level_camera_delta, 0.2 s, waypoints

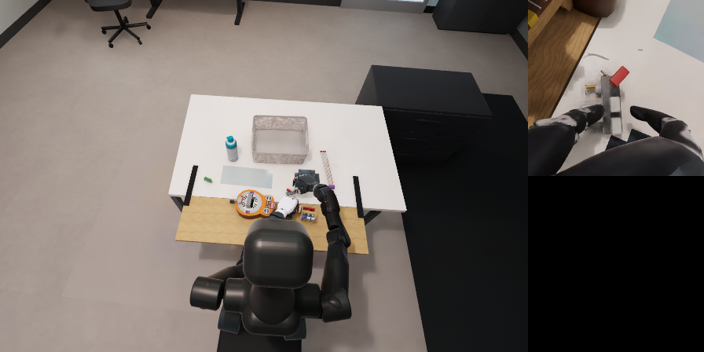R 190 1228 663, -53 85 -5, -33 -15 93, 23, tips -16 95 167, -16 143 177, -33 104 137, -39 104 115, -53 104 115. L 186 1228 535, 56 82 -10, 47 -23 85, 36, tips 42 105 149, 42 166 146, 50 116 106, 63 116 91, 86 113 82. Camera 1286, 2 86 52, 100 -2 0

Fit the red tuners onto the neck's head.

R497505502501500499506t500500500 L497502501500500500485t500499500i500500500l500500500
